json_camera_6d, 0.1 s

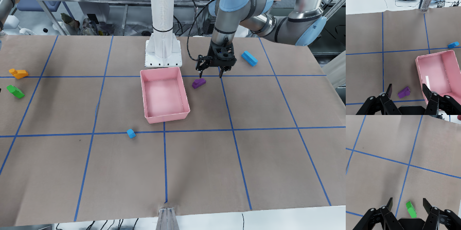R -847 -102 665, -6 49 87, -95 23 -20, 87. L 172 -178 670, -2 54 84, -100 -1 -2, 87. Camera 789, 5 -42 -91
{"right": {"position": [-0.847, -0.102, 0.665], "rotation": [0.296, 0.843, -0.448, -0.953, 0.230, -0.196], "gripper": 0.087}, "left": {"position": [0.172, -0.178, 0.670], "rotation": [-0.004, 0.844, -0.536, -1.000, -0.015, -0.016], "gripper": 0.087}}

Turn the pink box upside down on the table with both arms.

{"right": {"position": [-0.847, -0.102, 0.665], "rotation": [0.296, 0.843, -0.448, -0.953, 0.230, -0.196], "gripper": 0.087}, "left": {"position": [0.093, -0.257, 0.666], "rotation": [0.083, 0.844, -0.530, -0.993, 0.028, -0.112], "gripper": 0.087}}
